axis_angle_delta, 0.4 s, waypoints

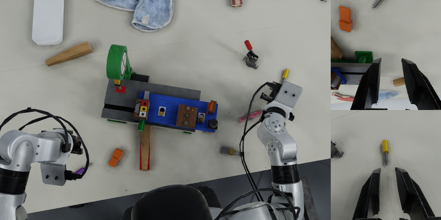R 297 -369 25, 67 -53 -52, -62 -79 0, 18. L 265 198 113, 23 -9 -97, 37 93 0, 27. Camera 81 8 926, 25 -5 -97, -21 -98 0

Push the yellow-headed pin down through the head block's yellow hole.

right position: 2.2 -1.5 -1.4; rotation: -0.46 -0.21 0.86 2.1; gripper: 1.8
left position: 0.0 0.0 -0.1; rotation: 0.08 0.88 0.47 0.2; gripper: 2.8
